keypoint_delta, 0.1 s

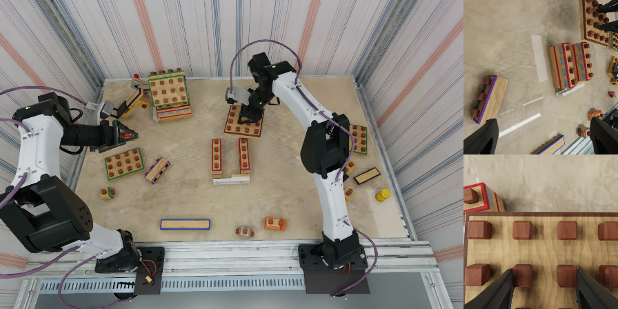R 30 722 561, -46 89 6, 18 3 98, 45. L -307 628 411, 65 67 35, 74 -65 -14, 69. Camera 845, -1 87 49, 100 1 0

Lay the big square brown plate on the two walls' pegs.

R497475474493490530469487442 L500500500503497499497503500
